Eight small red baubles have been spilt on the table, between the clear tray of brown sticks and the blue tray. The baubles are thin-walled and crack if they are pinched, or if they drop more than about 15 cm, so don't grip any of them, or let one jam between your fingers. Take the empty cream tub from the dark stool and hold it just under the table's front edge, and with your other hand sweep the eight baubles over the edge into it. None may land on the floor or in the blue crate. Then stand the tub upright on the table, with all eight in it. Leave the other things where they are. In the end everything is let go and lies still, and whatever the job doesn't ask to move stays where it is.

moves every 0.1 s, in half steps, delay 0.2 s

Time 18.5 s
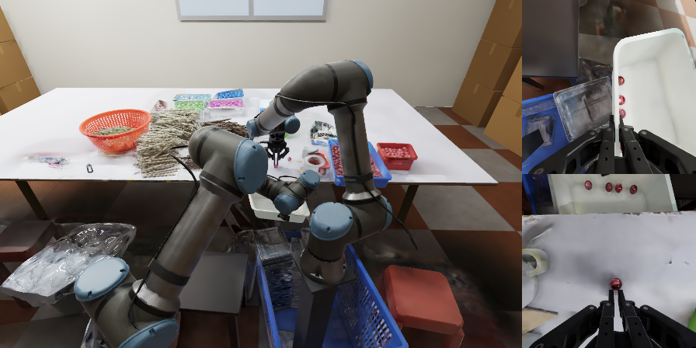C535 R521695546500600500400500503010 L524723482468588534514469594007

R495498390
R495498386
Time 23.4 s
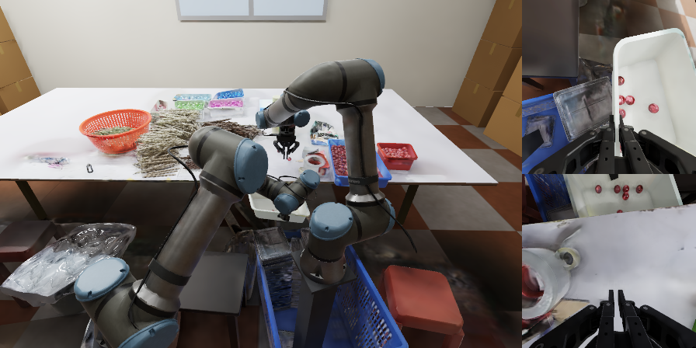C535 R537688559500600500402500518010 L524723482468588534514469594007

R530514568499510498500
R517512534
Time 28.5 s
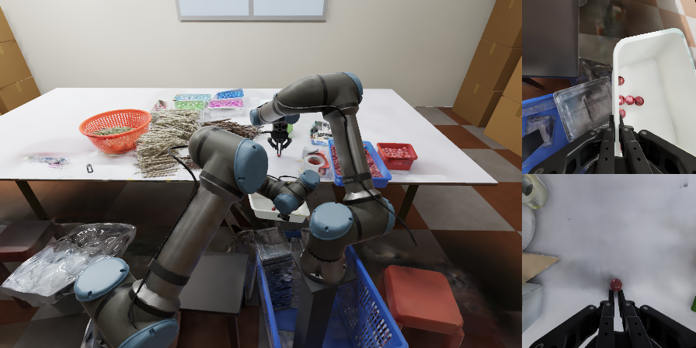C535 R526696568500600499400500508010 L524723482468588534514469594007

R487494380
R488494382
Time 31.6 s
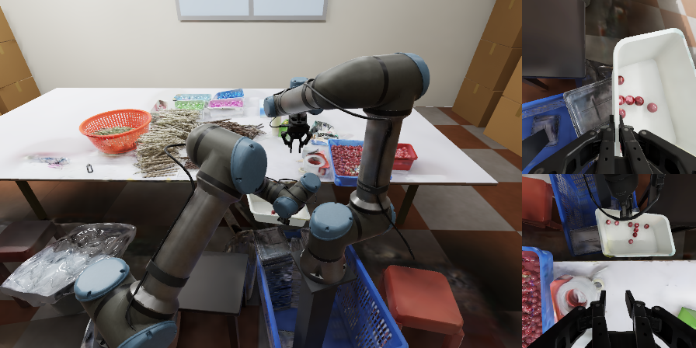C535 R548662524500600500400500502047 L523719472468589533515470594007

R645456502500500500528 L487350492489512499493
R648460503500502500516 L485352492488512502493
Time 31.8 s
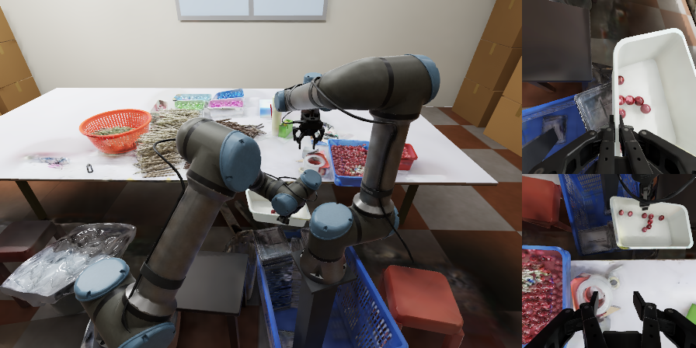C535 R564656524500600500400500502077 L521704468469590531518474595007

R641470508 L482360516490520501493
R637478509 L479366538490528501493
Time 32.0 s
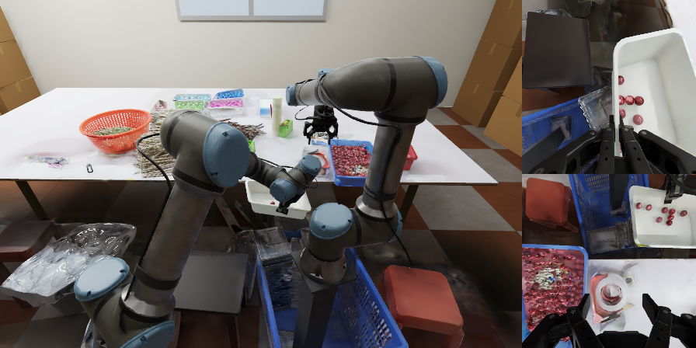C535 R574653524500600500400500502087 L520694467470591529521476595007

R606486508 L472416591494548500493
R580490506 L470458625498560501493
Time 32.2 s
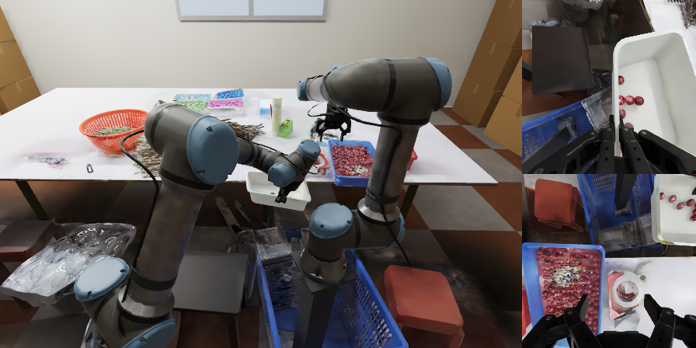C535 R586651525500600500400500503087 L518682470471591529529480593007

R537496503 L468498651500568500493
R518500503 L468502651500568500493
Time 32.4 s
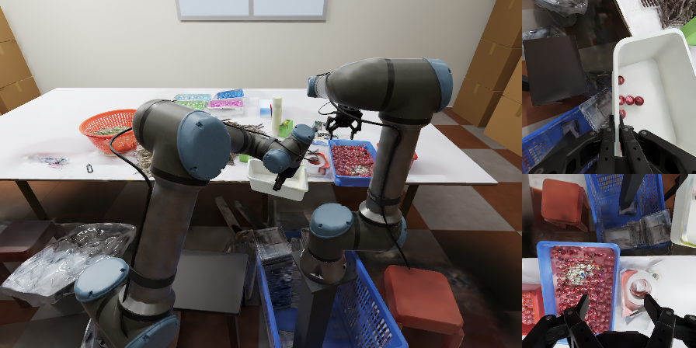C535 R594650526500600500400500503087 L516677481477592533546480587007

L469506653500568500493
L469506653501568502493
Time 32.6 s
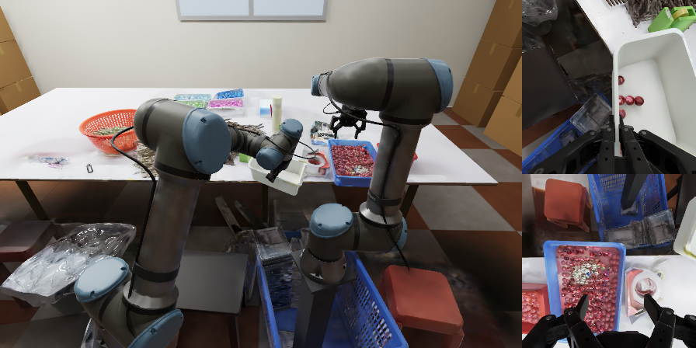C535 R596650526500600500400500503087 L512677498487592537567480571007

L471506652501568502493
L470508650500568500493
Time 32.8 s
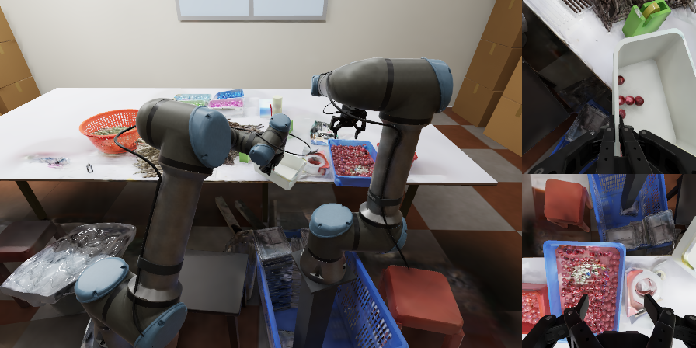C535 R596650526500600500400500503087 L510677508493592539578480559007

L470506650500568500493
L468506651500568500493
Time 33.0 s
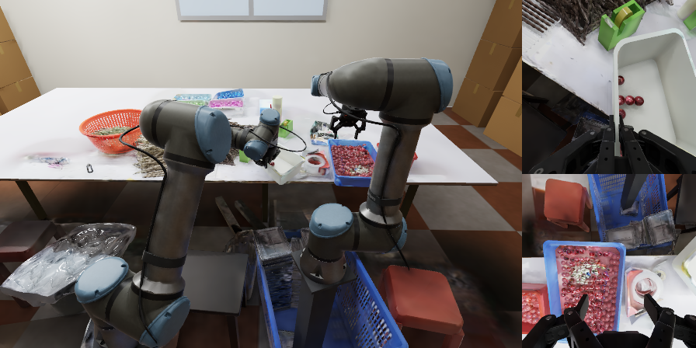C535 R596650526500600500400500503087 L507677522501592540589481541007

L474522630498556501493
L480540609498544501493
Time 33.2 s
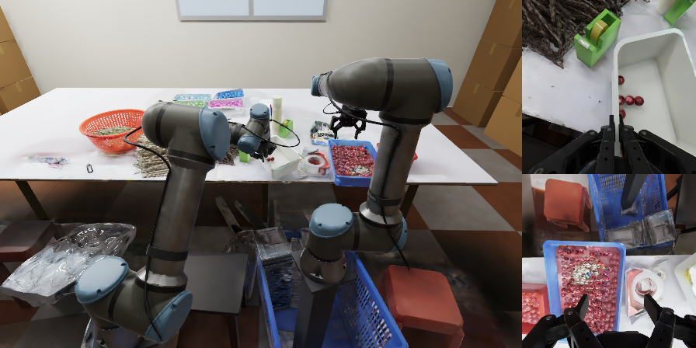C535 R597650526500600500400500503087 L504678539512592538597481516007

L490548568498522501493
L496548539500510500493
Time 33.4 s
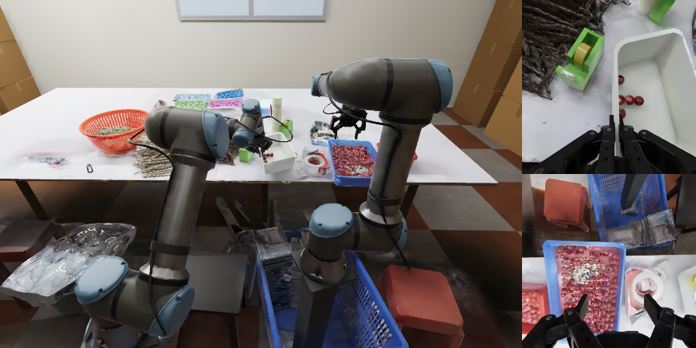C535 R597650526500600500400500503087 L502681549516592536598481504007

L499538511
L499532504
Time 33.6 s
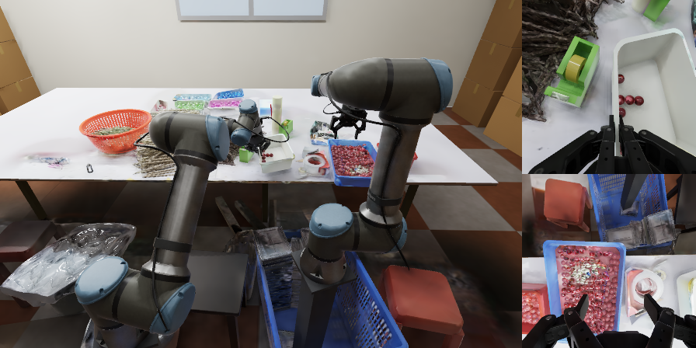C535 R597650526500600500400500503087 L502685551517592536598481502007

L500518500
L499512498
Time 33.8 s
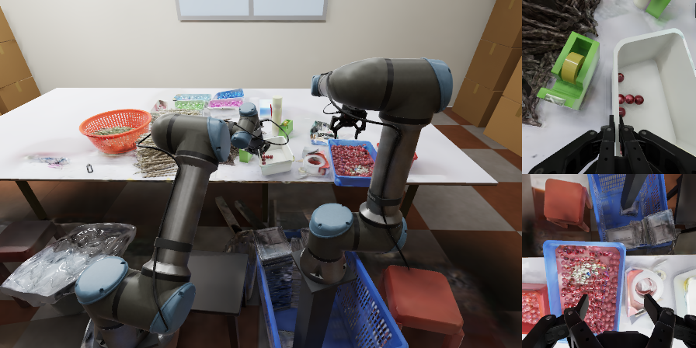C535 R597650526500600500400500503087 L502687552517592536598481502007

L500504500
hold
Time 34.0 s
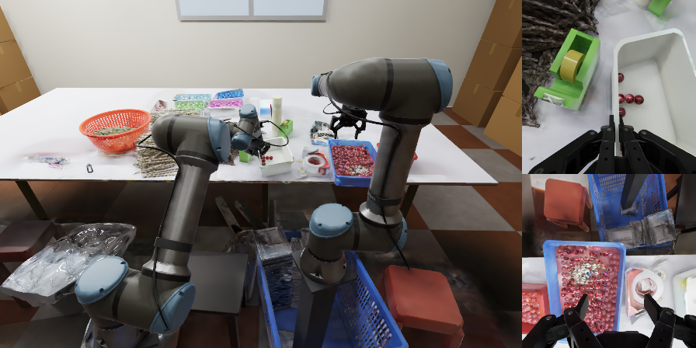C535 R597650526500600500400500503087 L502688552517592536598481502007

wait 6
L500500500500500500525
L500500500500500500525
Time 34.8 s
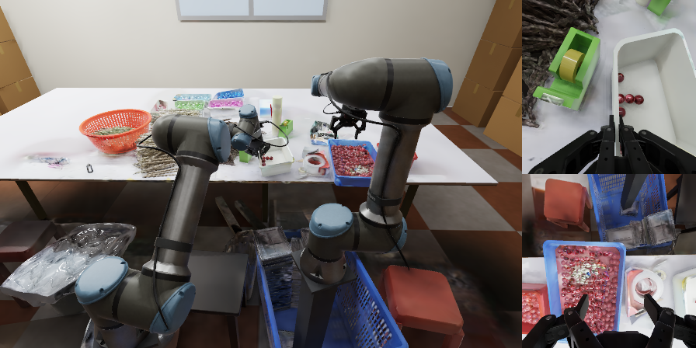C535 R597650526500600500400500503087 L502688552517592536598481502007

L500500500500500500525
L500500500500500500513
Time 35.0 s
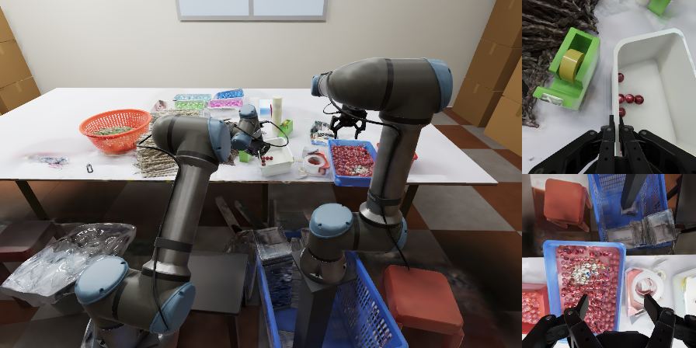C535 R597650526500600500400500503087 L502688552517592536598481502025

L498482494
L497464490
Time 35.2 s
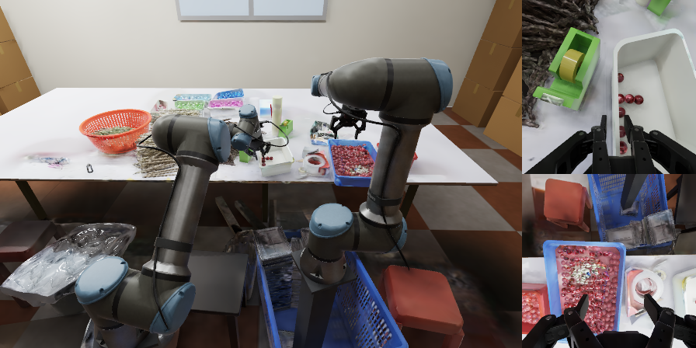C535 R597650526500600500400500503087 L502688552517592536598481502032

L492434482
L489416478
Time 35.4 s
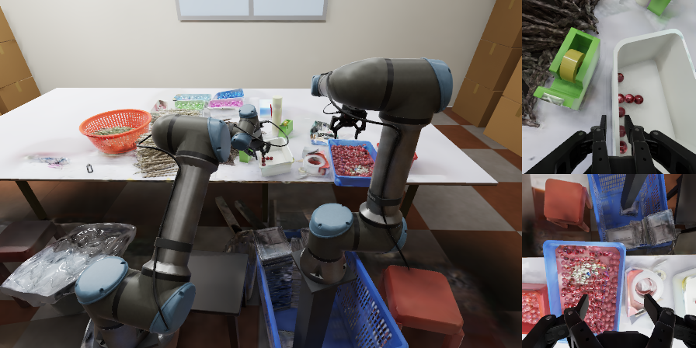C535 R597650526500600500400500503087 L502686551517592536598481502032

L481400466
L475396460
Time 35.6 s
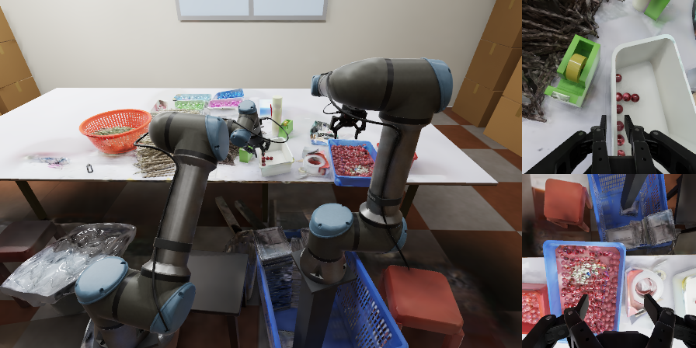C535 R597650526500600500400500503087 L501679549517592536598481502032

L467400448
L461404443
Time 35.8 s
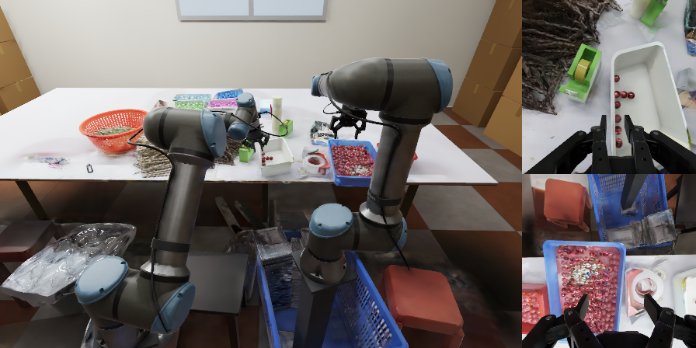C535 R597650526500600500400500503087 L499670546517592536598481502032

L465426450
L473442462
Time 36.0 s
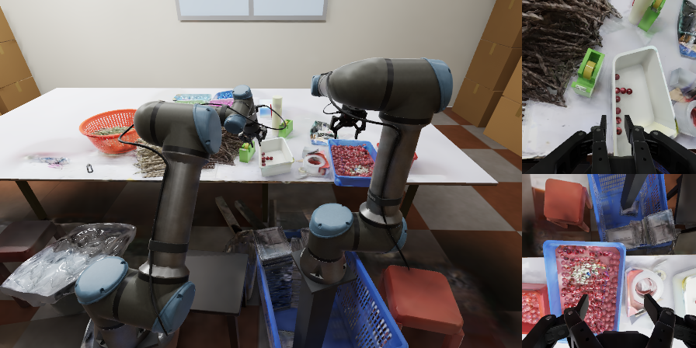C535 R597650526500600500400500503087 L494659540517592536598481502032

L488472481
L495486491
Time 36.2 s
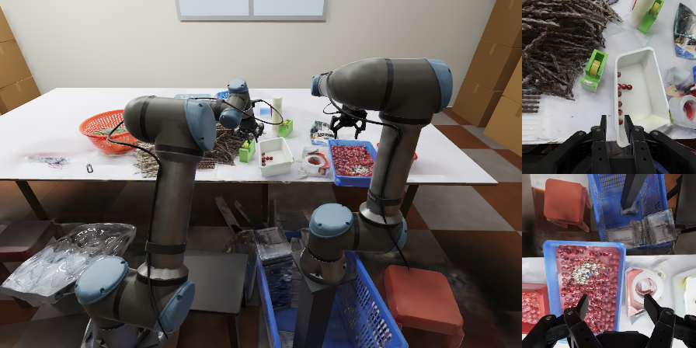C535 R597650526500600500400500503087 L492655537517592536598481502032

hold
hold
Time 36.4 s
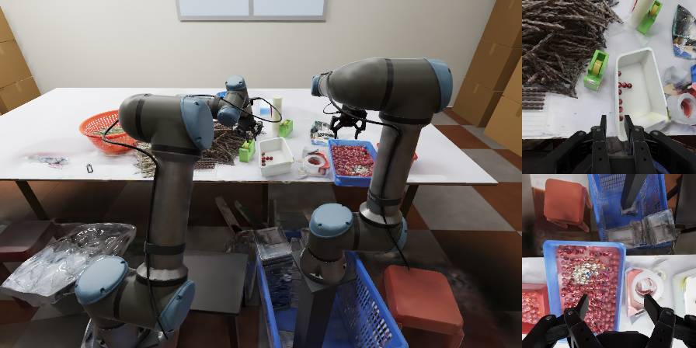C535 R597650526500600500400500503087 L492654536517592536598481502032

hold
hold
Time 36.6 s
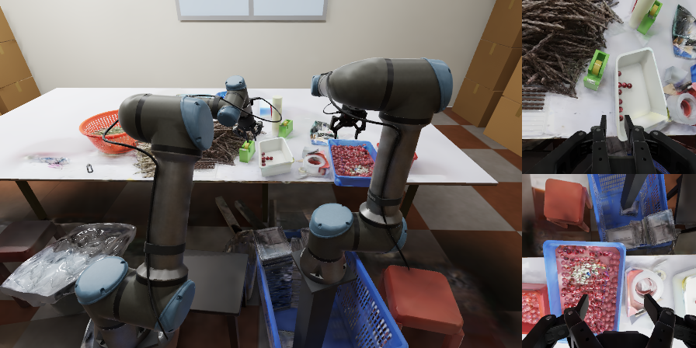C535 R597650526500600500400500503087 L492654536517592536598481502032

hold
hold
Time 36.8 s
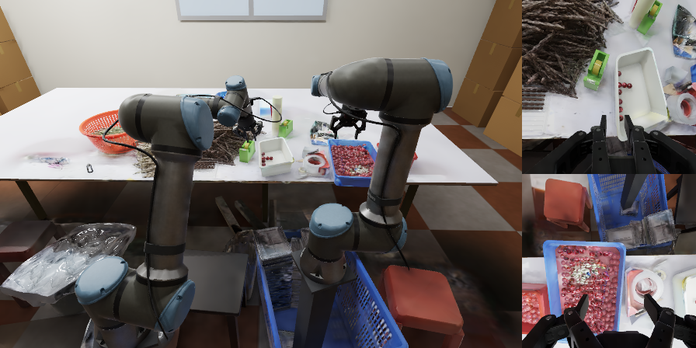C535 R597650526500600500400500503087 L492654536517592536598481502032

hold
hold
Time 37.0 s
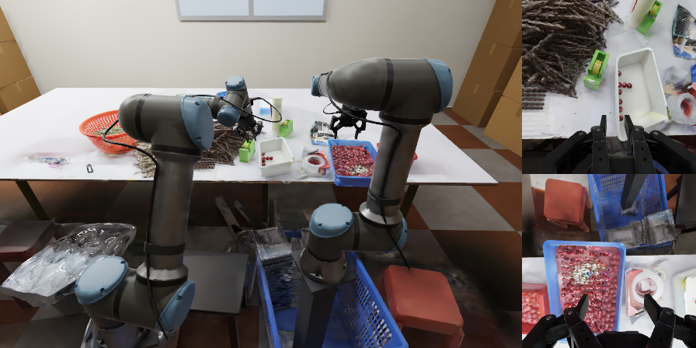C535 R597650526500600500400500503087 L492654536517592536598481502032

hold
hold
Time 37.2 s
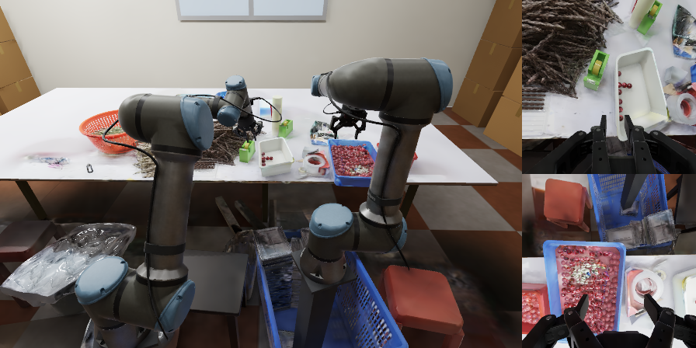C535 R597650526500600500400500503087 L492654536517592536598481502032

hold
hold
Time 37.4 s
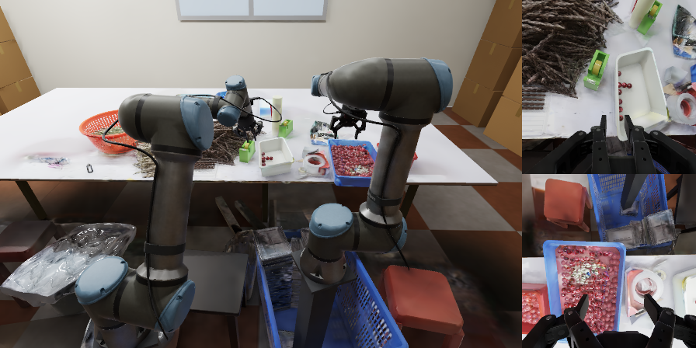C535 R597650526500600500400500503087 L492654536517592536598481502032

done
